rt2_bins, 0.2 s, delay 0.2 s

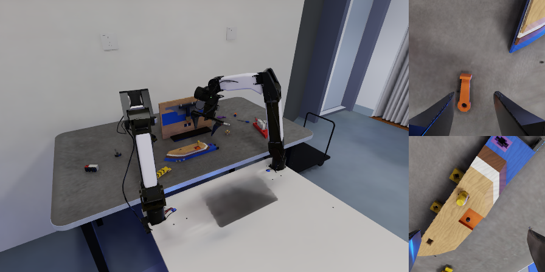R 293 -65 126, 4 25 -97, -82 -54 -17, 87. L 349 205 92, 14 -27 -95, -93 -35 -4, 34. Camera -577 430 666, 75 -43 -49, -50 -87 0

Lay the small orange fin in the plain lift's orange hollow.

0 125 122 133 135 112 152 0 129 128 127 129 128 127 159
